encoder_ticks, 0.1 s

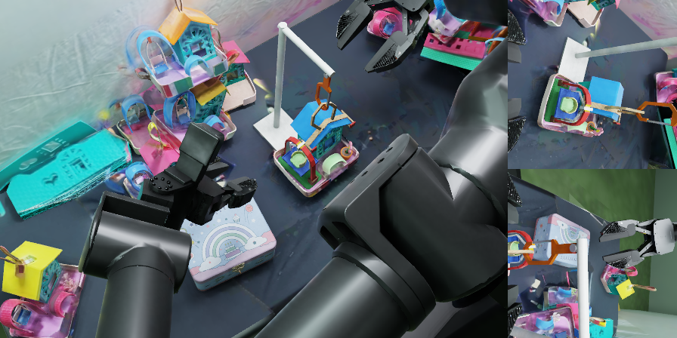R joints 47 -115 -8 -126 -61 -18 21, 304 -98 305, 6 86 -50, 99 -9 -4, 58. L joints -23 87 -52 -123 41 9 -35, 316 185 227, 13 -73 -68, -98 -18 0, 35. Camera -22 469 1084, 33 -33 -89, -70 -71 0
2577,735,1962,615,1353,1838,2290,58,1790,3032,1454,643,2516,2150,1649,35

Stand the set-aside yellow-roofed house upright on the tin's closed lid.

2577,735,1962,615,1353,1838,2290,58,1821,3086,1431,653,2586,2131,1729,36
